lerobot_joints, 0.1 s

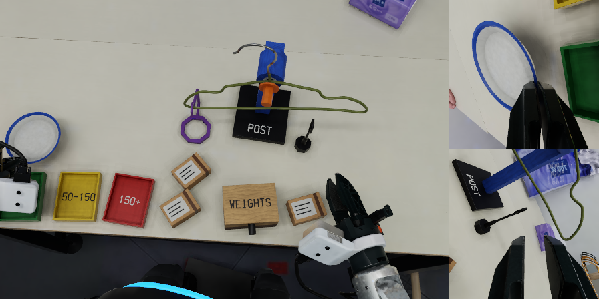R joints 13 -22 -6 -32 -34 -13 30, 286 -123 131, 86 49 -14, 33 -33 88, 16. L joints 46 79 21 12 15 -32 -16, 203 395 49, 66 -2 -75, -76 0 -66, 2. Camera 82 -9 712, 34 10 -94, 27 -96 0
{"right_j1.pos": 13.1, "right_j2.pos": -22.4, "right_j3.pos": -6.0, "right_j4.pos": -31.5, "right_j5.pos": -33.8, "right_j6.pos": -12.6, "right_j7.pos": 29.9, "right_grip.pos": 19, "left_j1.pos": 45.6, "left_j2.pos": 78.9, "left_j3.pos": 21.3, "left_j4.pos": 12.3, "left_j5.pos": 15.2, "left_j6.pos": -31.7, "left_j7.pos": -16.4, "left_grip.pos": 3}

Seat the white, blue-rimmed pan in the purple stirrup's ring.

{"right_j1.pos": 13.1, "right_j2.pos": -22.4, "right_j3.pos": -6.0, "right_j4.pos": -31.5, "right_j5.pos": -33.8, "right_j6.pos": -12.6, "right_j7.pos": 29.9, "right_grip.pos": 20, "left_j1.pos": 44.1, "left_j2.pos": 80.4, "left_j3.pos": 19.6, "left_j4.pos": 6.4, "left_j5.pos": 14.7, "left_j6.pos": -28.9, "left_j7.pos": -18.0, "left_grip.pos": 0}
